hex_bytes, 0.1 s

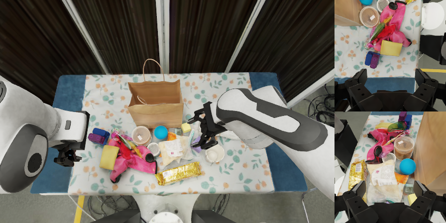R 74 720 203, -67 73 -11, -11 5 99, 85. L -283 580 136, 1 100 2, 0 2 -100, 85. Camera 896, -2 92 38, 100 3 0

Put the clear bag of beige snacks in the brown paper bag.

7D17EF86384284178F00A800800800800800800005
